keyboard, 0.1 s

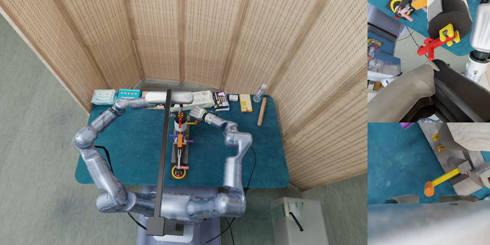R 85 1155 619, 0 100 0, -83 0 55, 29, tips -10 101 119, -23 123 145, -29 85 92, -45 83 82, -60 78 70. L -34 936 533, 47 71 -53, 74 1 67, 25, tips -3 94 113, 16 116 143, 19 65 66, 34 65 59, 50 71 53. Camera 1322, 0 89 46, 100 0 0

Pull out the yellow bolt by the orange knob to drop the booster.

R> a1 r4 w2 z7 L> z6
